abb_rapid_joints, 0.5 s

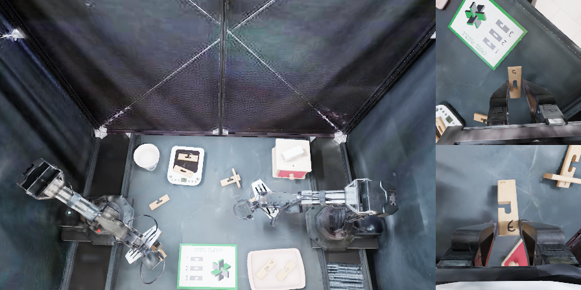R joints -7 -4 37 -20 56 -23, 97 -182 87, 28 0 -96, 84 47 25, 27. L joints -30 -25 61 1 27 13, -124 238 77, -21 -38 -90, -72 68 -12, 28. Camera -222 7 1257, 43 0 -90, 2 -100 1
T_ROB_R: MoveAbsJ [-7.4,-4.4,37.1,-19.8,55.6,-23.2], vmax, fine, tool0;
T_ROB_R: g_MoveTo 26.7;
T_ROB_L: MoveAbsJ [-29.8,-24.5,60.9,1.1,27.5,13.3], vmax, fine, tool0;
T_ROB_L: g_MoveTo 28.1;

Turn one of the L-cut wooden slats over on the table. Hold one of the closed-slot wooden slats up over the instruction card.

T_ROB_R: MoveAbsJ [-11.8,-10.3,46.4,-10.2,35.9,-16.7], vmax, fine, tool0;
T_ROB_R: g_MoveTo 0.0;
T_ROB_L: g_MoveTo 0.0;
